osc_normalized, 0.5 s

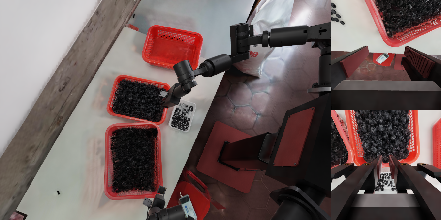R 567 5 152, 30 3 -95, 10 -99 0, 17. L 389 464 184, 4 -1 -100, 4 -100 2, 86. Camera 424 292 1245, 10 -22 -97, -91 -42 0

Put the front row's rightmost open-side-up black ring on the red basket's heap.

[0.171, 0.031, -0.030, 0.009, -0.061, 0.010, 0.73, 0.000, 0.000, 0.000, 0.000, 0.000, 0.000, -1.00]
